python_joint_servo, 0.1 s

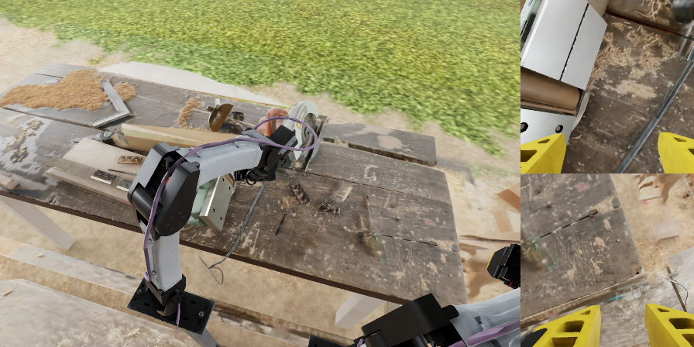R joints -56 77 84 -74 -18 -36, 203 -436 266, 47 -13 -87, -27 -96 -1, 29. L joints -25 105 80 -50 -32 -45, 391 141 129, 42 38 -82, 45 -88 -17, 62. Camera -107 -44 777, 60 19 -78, 30 -95 0
right.servo_j([-0.970, 1.339, 1.462, -1.295, -0.319, -0.625])
right.gripper.move(0.029)
left.servo_j([-0.438, 1.837, 1.402, -0.873, -0.550, -0.793])
left.gripper.move(0.062)

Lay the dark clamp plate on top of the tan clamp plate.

left.servo_j([-0.507, 1.902, 1.525, -0.880, -0.567, -0.983])
left.gripper.move(0.061)
